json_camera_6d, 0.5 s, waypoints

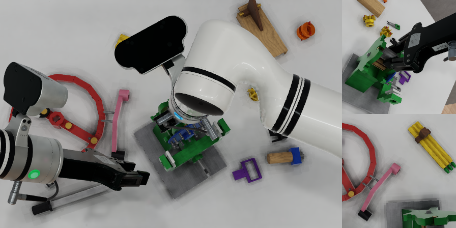R 13 2 823, -9 12 99, 85 -51 14, 27. L -55 83 734, 71 18 68, 62 31 -72, 28. Camera 935, 0 -27 -96
{"right": {"position": [0.013, 0.002, 0.823], "rotation": [-0.519, -0.853, 0.059, 0.850, -0.508, 0.140], "gripper": 0.027}, "left": {"position": [-0.055, 0.083, 0.734], "rotation": [0.347, -0.932, -0.108, 0.617, 0.314, -0.721], "gripper": 0.028}}

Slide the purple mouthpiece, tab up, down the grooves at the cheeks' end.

{"right": {"position": [0.045, -0.001, 0.753], "rotation": [-0.727, -0.685, 0.048, 0.681, -0.711, 0.176], "gripper": 0.029}, "left": {"position": [-0.055, 0.083, 0.734], "rotation": [0.348, -0.931, -0.109, 0.617, 0.314, -0.722], "gripper": 0.027}}
